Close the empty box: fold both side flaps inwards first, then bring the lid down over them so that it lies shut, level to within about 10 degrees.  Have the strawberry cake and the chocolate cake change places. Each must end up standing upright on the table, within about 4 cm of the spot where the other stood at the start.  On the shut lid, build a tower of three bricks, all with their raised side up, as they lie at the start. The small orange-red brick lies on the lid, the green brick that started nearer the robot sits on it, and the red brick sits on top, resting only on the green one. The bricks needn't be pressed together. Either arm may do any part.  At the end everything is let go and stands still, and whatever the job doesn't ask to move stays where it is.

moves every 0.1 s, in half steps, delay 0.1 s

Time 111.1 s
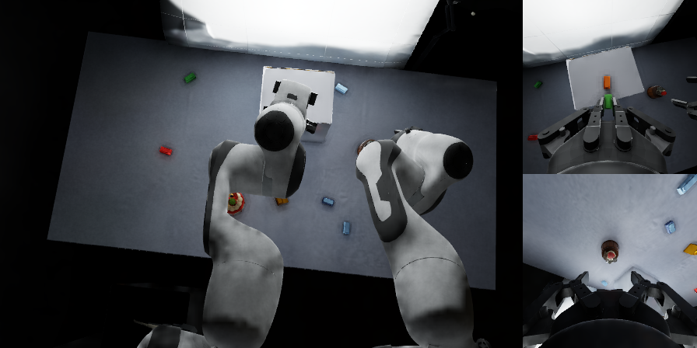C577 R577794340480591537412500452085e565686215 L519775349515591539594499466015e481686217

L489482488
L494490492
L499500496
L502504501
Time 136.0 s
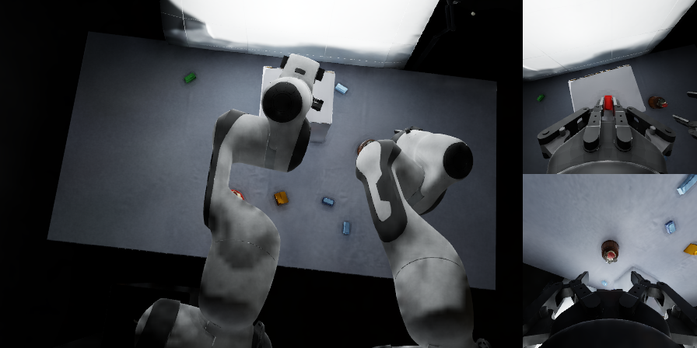C577 R577794340480591537412500452085e565686215 L523772362515590540593500465015e479695226

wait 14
L499502497
L498506499
L499508497497500501490
L499510497
L499512497
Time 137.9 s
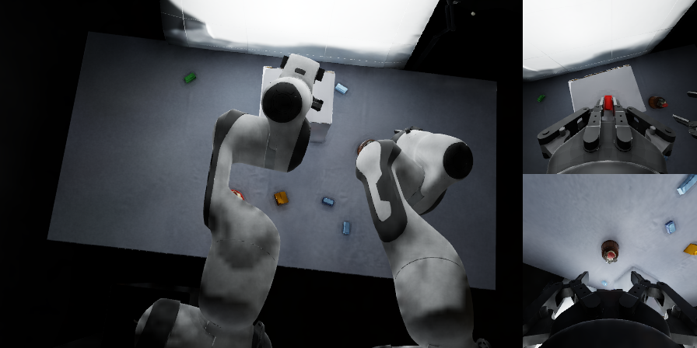C577 R577794340480591537412500452085e565686215 L523773362515590540593500464015e479695226

L499512497
L500512500
L500512500
L502510501
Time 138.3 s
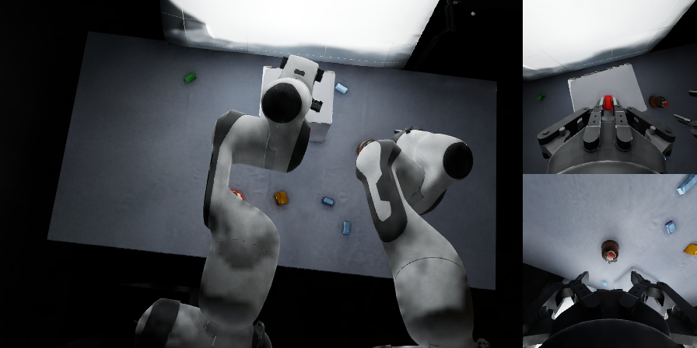C577 R577794340480591537412500452085e565686215 L523774362515591539593500464015e479695226

L502508501
L501506503
L501506503
L501506503
L501506503
L501504503
L501504504
L501504504
L501504504
L501504504
R500530500 L501502504500500500540
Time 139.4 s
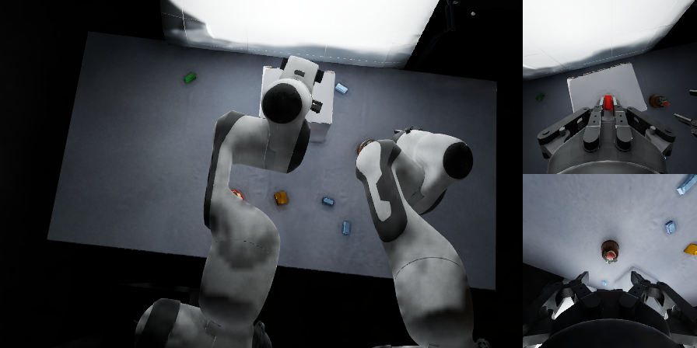C577 R577794340480591537412500452085e565686216 L523774361515591539593500464015e479695226

R499558502500502500500 L501500503498500499540
R499586504 L501500503498500499540
R499602508 L501494504500500500540
R501602511 L502484505500500500540
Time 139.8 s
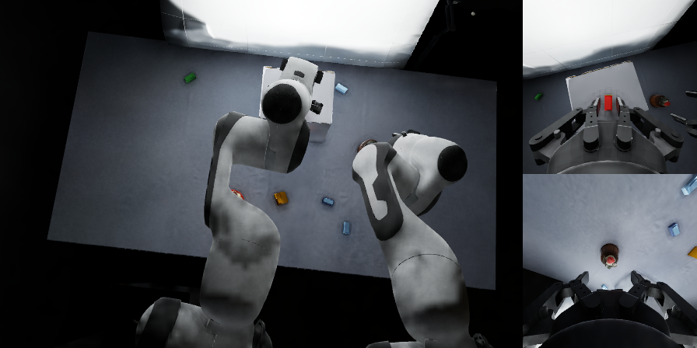C577 R576801339481591537412501453085e565688217 L523776361515591538593500464038e479696227

R501594515 L503476503500500500540
R501574522 L501460503500500500535
R500560525505500504500 L500448500500500500526
R500536525505500504500 L489442483497498501518
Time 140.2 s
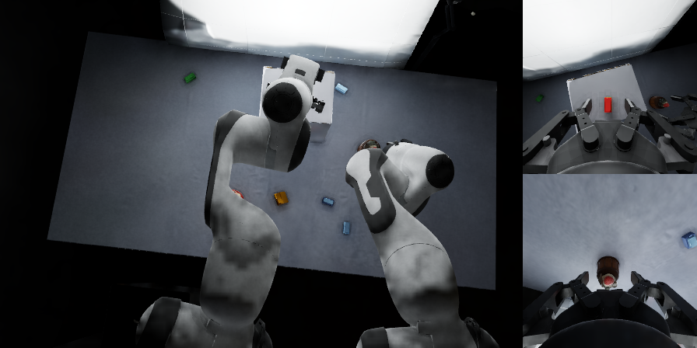C577 R576814337482592535412501453085e565694222 L523774363515590540593500464071e479696227

R500518525505500504500 L476440466497498501510
R500506523505500504500 L459464441
R499500521505500504500 L447488420497496503500
R500500519505498504500 L439512402497496503500
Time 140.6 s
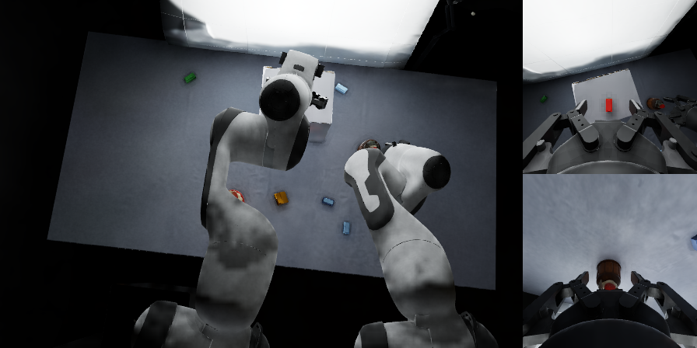C577 R576818338482592536411501454085e566697224 L522768362516590541594499465085e478693225

R499502516 L437524396
R499504515 L437528389499496502500
R501506511 L437526387
R500504506 L438522385501496503500
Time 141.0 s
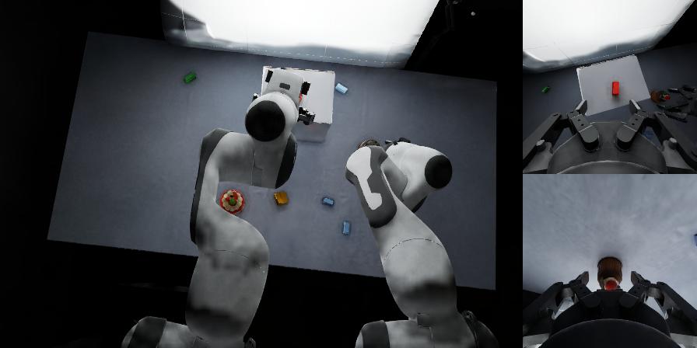C577 R576817340481591537412500453085e566698224 L515773354515590542594499467085e476685219

R499502504 L439522384
L439522384502498501500
L441522384
R499498497 L440522386501498498500
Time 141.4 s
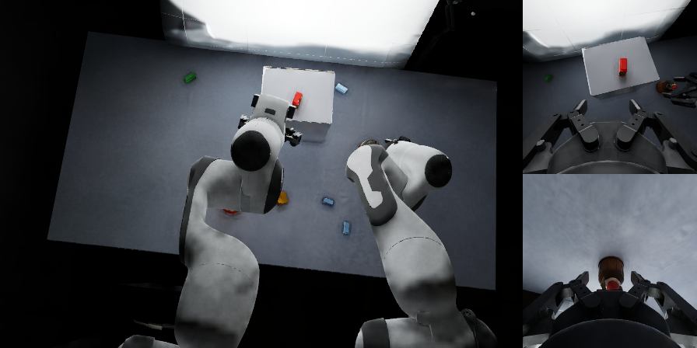C577 R577818341480590538412501453085e567699225 L507779343514589543595501469085e473679214

R499498496 L443522385
R499500496 L446522386501498498500
R499500496 L450522387501498496500
R499500496 L452524388
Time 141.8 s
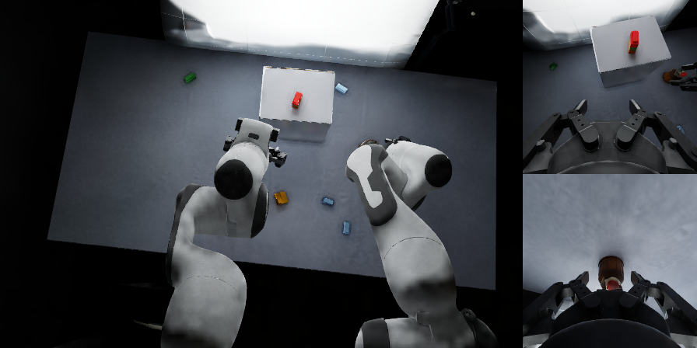C577 R576818341480590538412501453085e567699225 L498784332513589545596501471085e469674209

R499500496 L452524388501498496500
R499500496 L449524389
R499500496 L446522392503498499500
R499500496 L462510415
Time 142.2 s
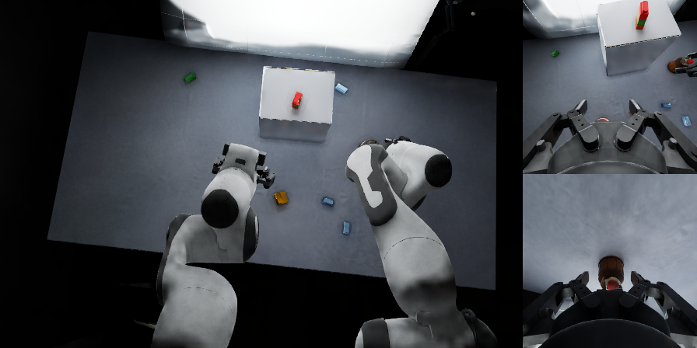C577 R576818341480590538412501453085e567699225 L492790321512588546596501473085e466671206

R499500496 L464508420
R499500496 L471506426
R499498496 L470506428501500496500
R499498496 L477502439
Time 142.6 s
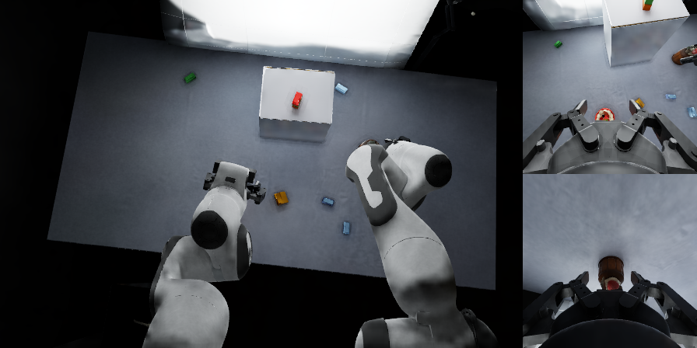C577 R576818341480590538412501453085e567699225 L487793313512587547596501474085e463669204

L477498443
L482496449
L483496452
R499496497 L484496454
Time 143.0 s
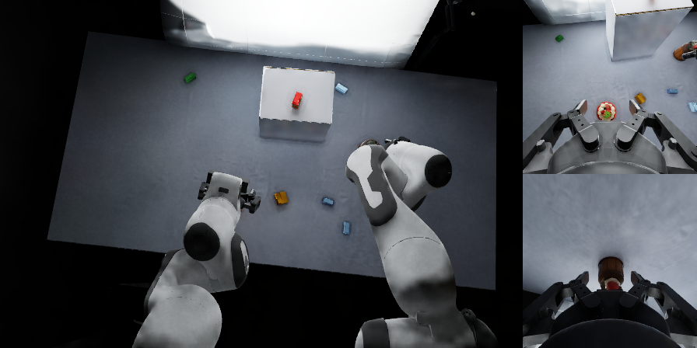C577 R576818341480591538412500453085e567699225 L484795309513587547597500475085e459668204

R498496499 L483496456
L483494458
L485494459
L484494461502500501500
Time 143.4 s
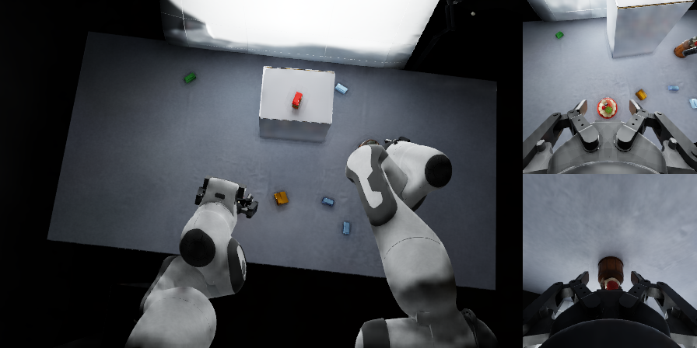C577 R576818341480591538412500453085e567699225 L482797306513587547597499475085e457668204

L489492464
L490490467
L493490472
L495488473
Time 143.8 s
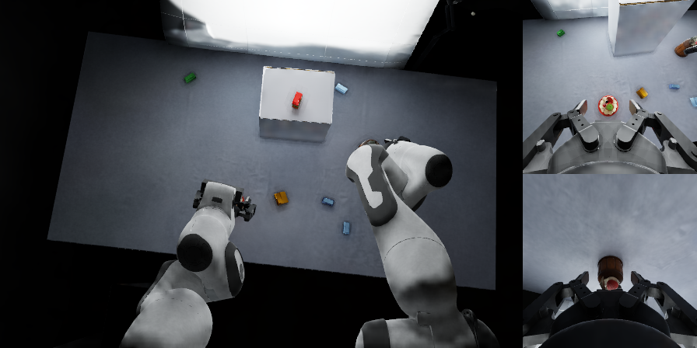C577 R576818341480590538412500453085e567698224 L481797305513587548597499475085e455668204

L496488475
L496488475
L495488477
L495490483
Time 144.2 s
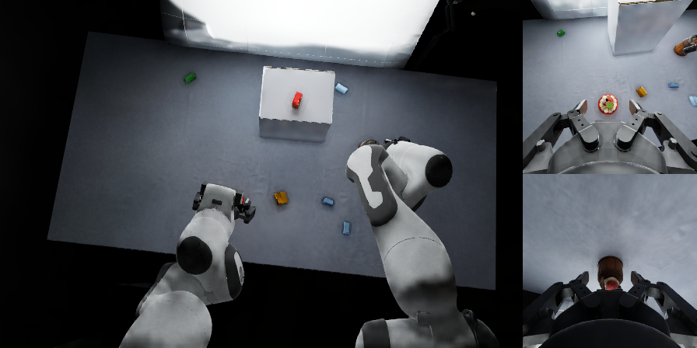C577 R576818340480591538412500453085e567698224 L481797303513587548597499475085e455667203

L497494490
hold
hold
L503504503
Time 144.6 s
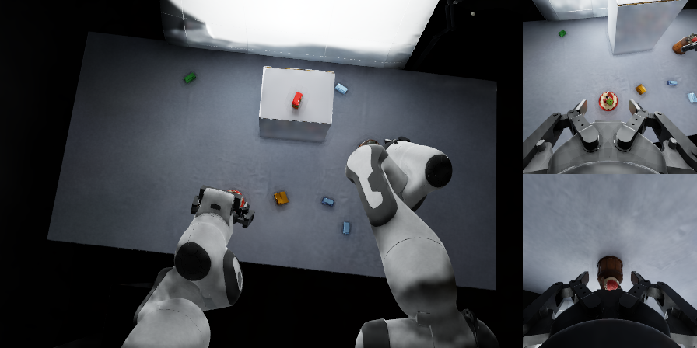C577 R576818340480591538412500453085e567698224 L480795301513587548597500474085e455666201

L502504505
L502504505
L502504505
L502504505
L502504505
L502504505
L502504505
L502504505
L502504505
L503504503
L501502503
hold
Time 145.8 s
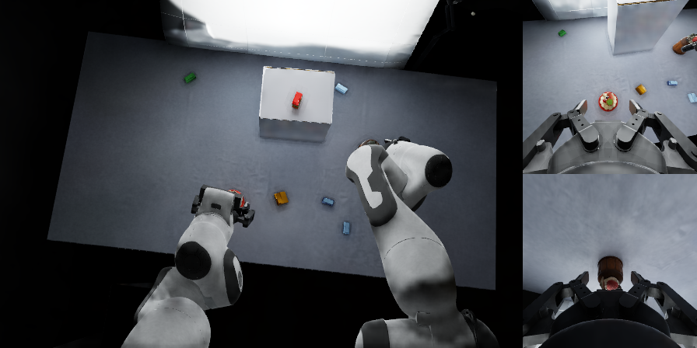C577 R576818340480591538412500453085e566698224 L481796301513587548597500475085e455666201

hold
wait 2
L500528506
L502554513
L502578518
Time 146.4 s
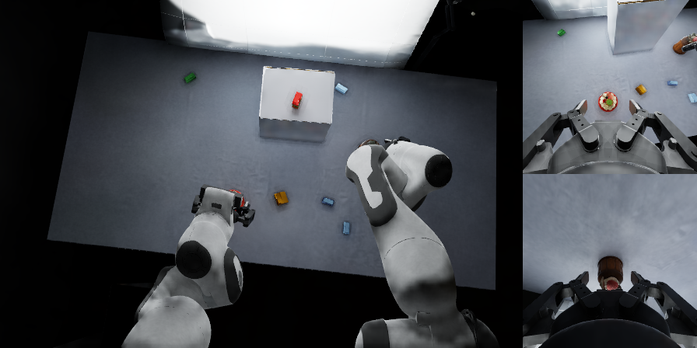C577 R576818340480591538412500453085e566698224 L481797302513587548597500474085e455667203

L502586520
L502576520
L504564518
L504548518
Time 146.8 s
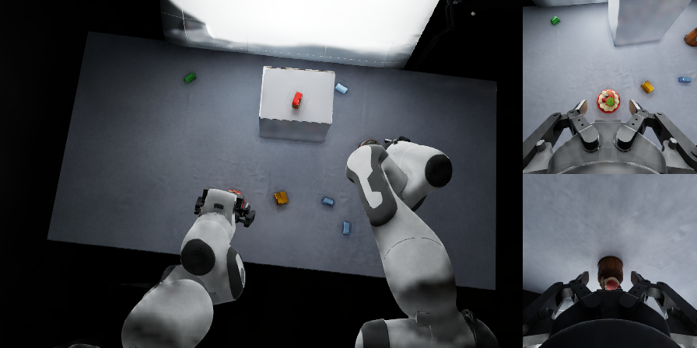C577 R576818340480591538412500453085e566698224 L481808302512588547597500475085e454672213

L506538515
L506530513
L505520510
L505516510
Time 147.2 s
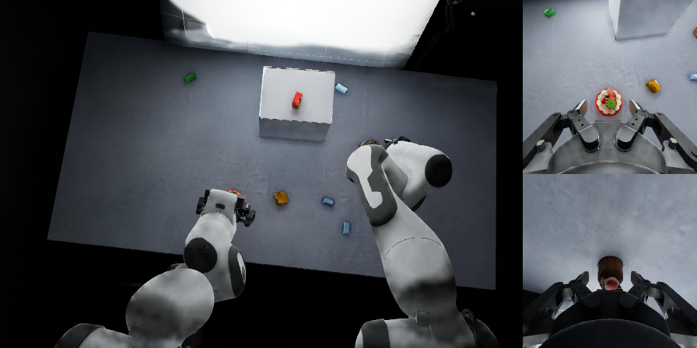C577 R576818340480591538412500453085e566698224 L481815303512588546597500475085e454677219

L505514510
L506514508
L504516508
L504514508
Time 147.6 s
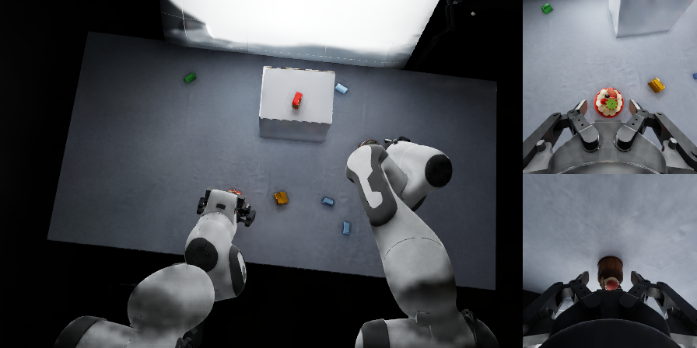C577 R576818340480591538412500453085e566698224 L481818304511588546597500475085e454679221

L504508508
L506502508
L506496508
L506494506
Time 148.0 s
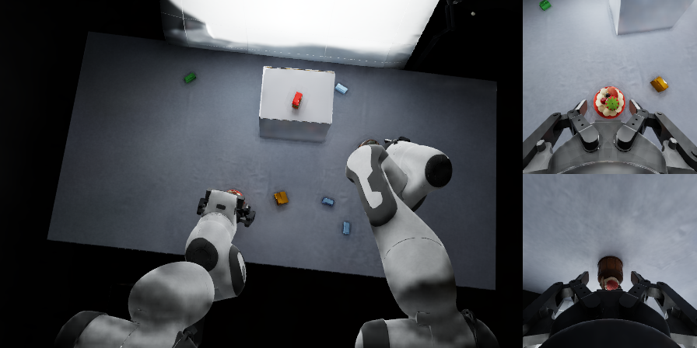C577 R576818340480591538412500453085e566698224 L480820304511588547597501475085e453681223

L504496506
hold
hold
hold
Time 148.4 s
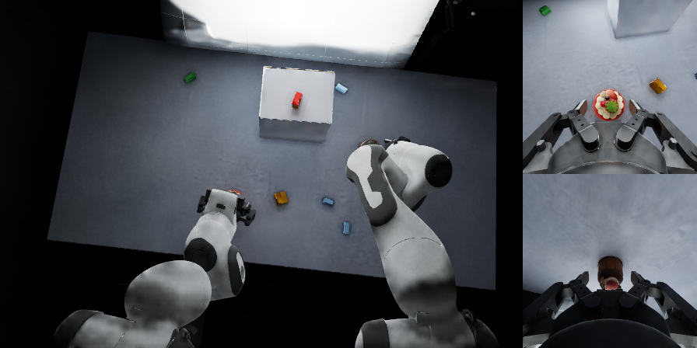C577 R576818340480591538412500453085e566698224 L481819305513587548597500474085e452681224

L503500497
hold
hold
hold
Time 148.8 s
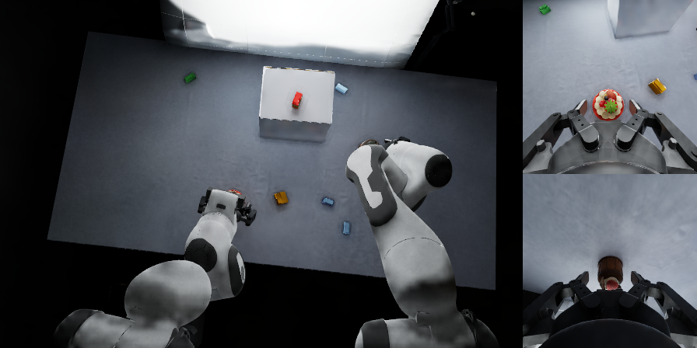C577 R576818340480591538412500453085e566698224 L481819305513587548597500475085e452681224

hold
R500502500500500500460 L499498497499502502460
R500500500500500500460 L499498497499502502460
R500500500500500500460 L499498497499502502460
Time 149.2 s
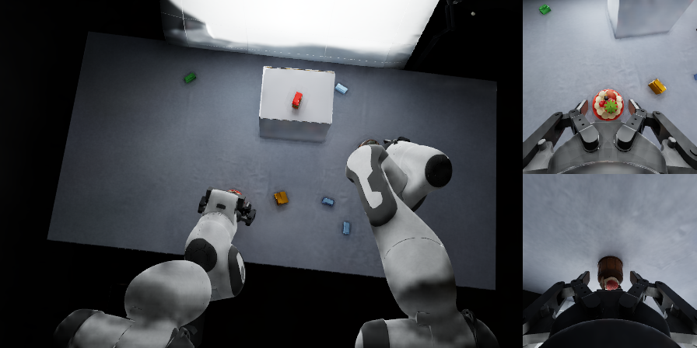C577 R576818340480591538412500453077e566698224 L481819305513587548597500475077e452681224

R500502500500500500460 L499498497499502502460
R500502500500500500460 L499498497499502502460
R500500500500500500460 L499498497499502502460
R500502500500500500460 L499498497499502502460
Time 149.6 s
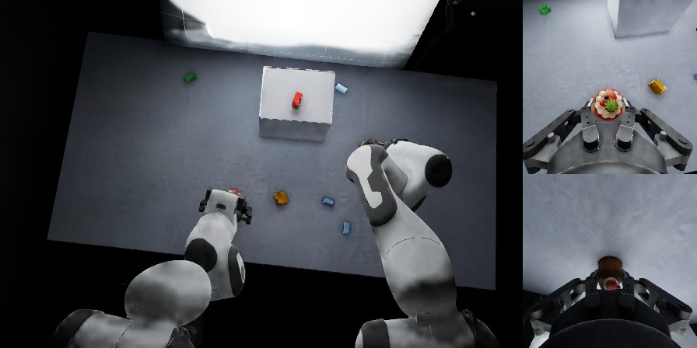C577 R576818341480591538412500453043e566698224 L481819305513587548597500475053e452681224

R500502500500500500460 L499498497499500502460
R500502500500500500460 L499498497500500500460
R500502500500500500460
hold
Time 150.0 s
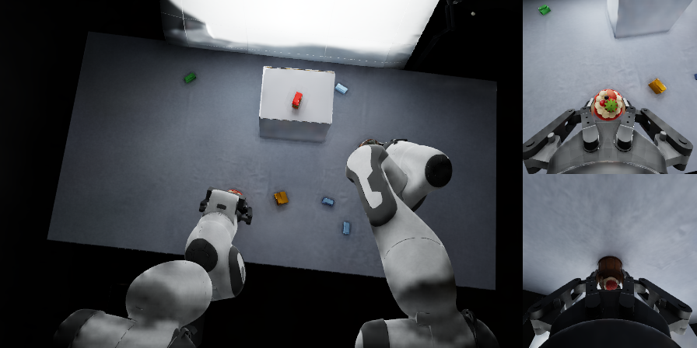C577 R576818341480591538412500453042e566698224 L481819305513587548597500474053e452681224

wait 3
R498472499 L496470499
R496444499 L494444498
R480424491 L482422496
R464408483 L468412493
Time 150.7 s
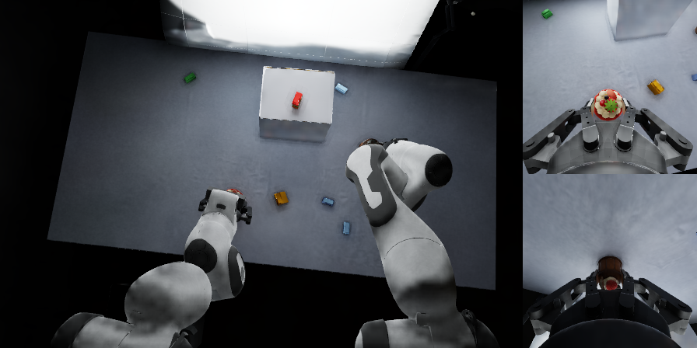C577 R576816341481591538412500453042e566697224 L481816305513586549596500474053e452679221

R440420471499502502490 L443420487498494499490
R425436459 L427434483496490499490
R415460452 L416454479496488499490
R415474447 L412470478496488499490
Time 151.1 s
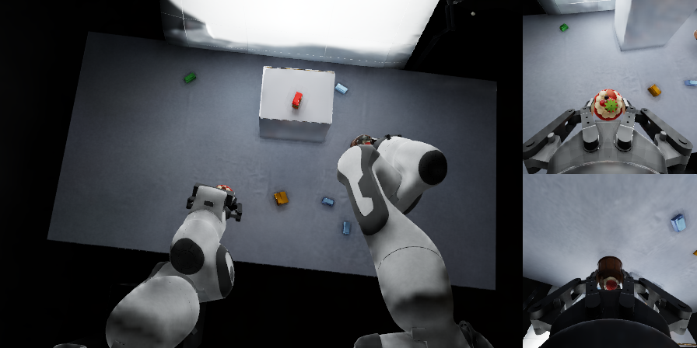C577 R567806340479590538411499454042e562691220 L473805305511586550597501476053e449672212

R420482451 L412478480496490499490
R423484454501504496490 L413480483496490499490
R424482457502504494490 L415480483497488497490
R424480457502504494490 L418478486497488497490
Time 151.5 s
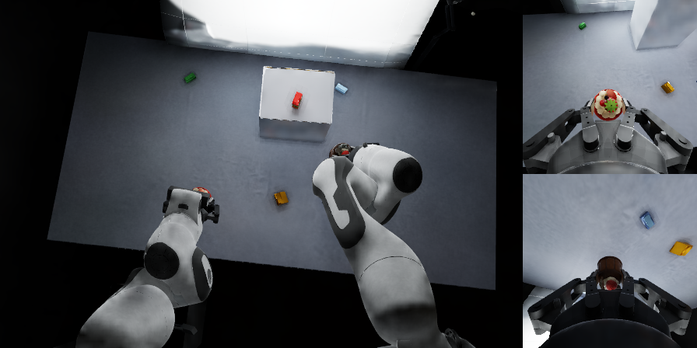C577 R553806334479591536411498454042e557688216 L459801303508586550598502481053e443668207

R423480459503504497490 L418478486497488497490
R425478459503504497490 L418476486497488497490
R427480460503504497490 L418476486497488497490
R427480460503504497490 L415476488497488497490
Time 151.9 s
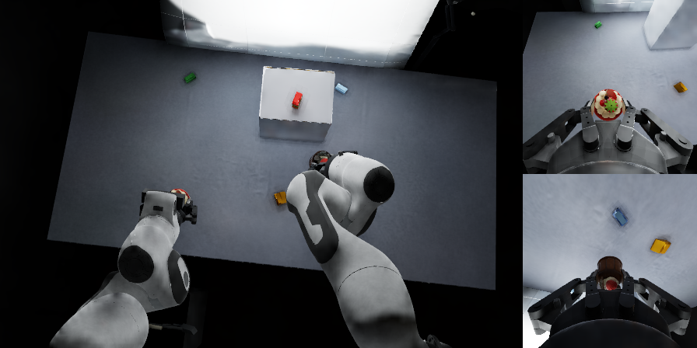C577 R539805328479591536411498454042e551685212 L446799301506586550599501486053e437666202

R425480459505504498490 L415476488499488497490
R425480461505504498490 L415478490499488497490
R425480461505504498490 L441484492499490497490
R426480464503504497490 L470488496499494497490
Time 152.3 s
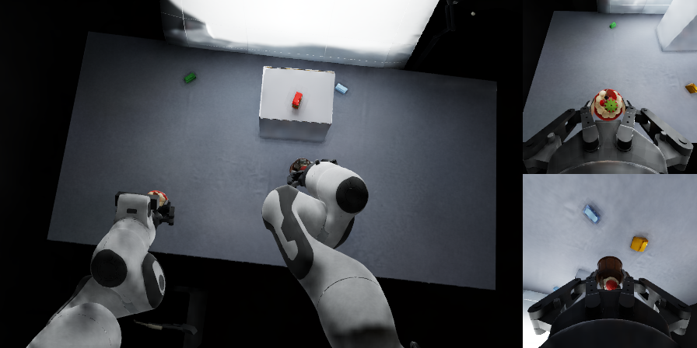C577 R526805323480591536411498455042e545684209 L432796299503586550600501491053e431665197

R426480464505504498490 L496492501
R426480464505504498490 L508492503
R426480464505504498490 L509494503
R425480466505504498490 L503494503
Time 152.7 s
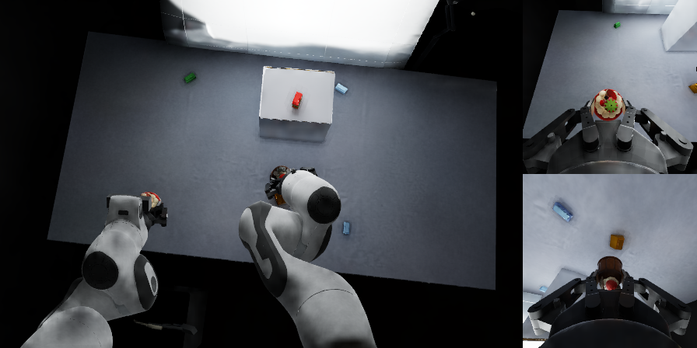C577 R513804318480591536410498456042e539683205 L430796299503586550600501492053e430665196

R425480466505504498490 L499494504
R424480467505504498490 L497496503
R424482467505504498490 L497496503
R424484469505504498490 L499498504
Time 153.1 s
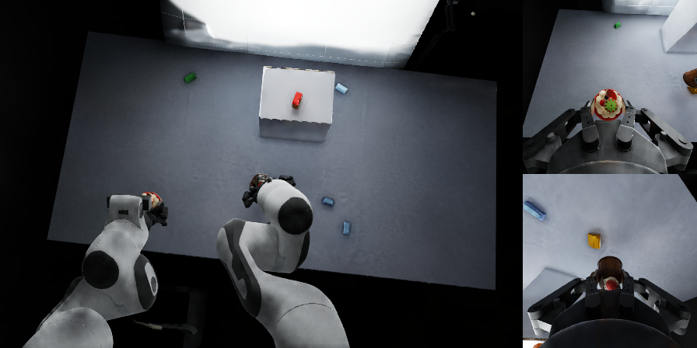C577 R499804312481591536410498457042e533683201 L430795299503587550600500493053e430664195

R426488470505504498490 L501498504
R425494472505504498490 L501500504
R436516478505504498490 L502500505
R446534485505504498490 L501500504
